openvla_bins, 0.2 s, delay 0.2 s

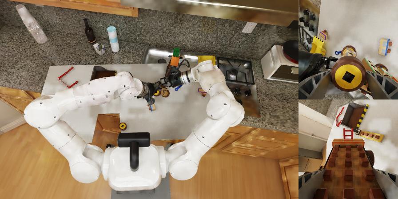R 55 -81 1026, -87 21 43, 45 4 89, 77. L 37 -47 944, 45 4 89, -80 47 38, 51. Camera 1085, 2 -48 -88

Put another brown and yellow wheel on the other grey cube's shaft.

128 128 128 128 128 128 107 129 128 129 128 128 128 30
